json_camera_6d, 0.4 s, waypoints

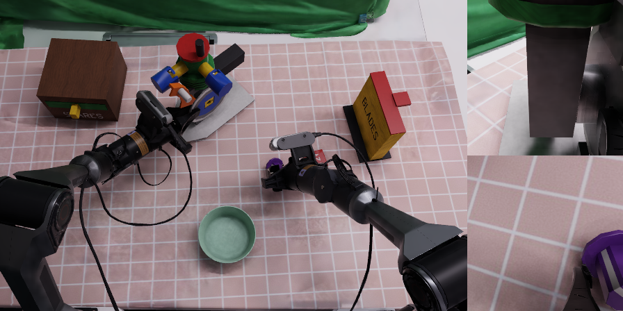R 104 34 932, -32 -7 94, 93 -21 30, 50. L -89 -96 917, 73 -51 45, 66 70 -27, 3. Camera 912, 1 -37 -93
{"right": {"position": [0.104, 0.034, 0.932], "rotation": [-0.179, -0.974, -0.137, 0.930, -0.213, 0.299], "gripper": 0.050}, "left": {"position": [-0.089, -0.096, 0.917], "rotation": [0.181, -0.496, -0.849, 0.660, 0.701, -0.269], "gripper": 0.003}}

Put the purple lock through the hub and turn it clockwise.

{"right": {"position": [0.101, 0.033, 0.936], "rotation": [-0.171, -0.974, -0.145, 0.929, -0.209, 0.305], "gripper": 0.050}, "left": {"position": [-0.089, -0.096, 0.917], "rotation": [0.181, -0.496, -0.849, 0.660, 0.701, -0.269], "gripper": 0.000}}
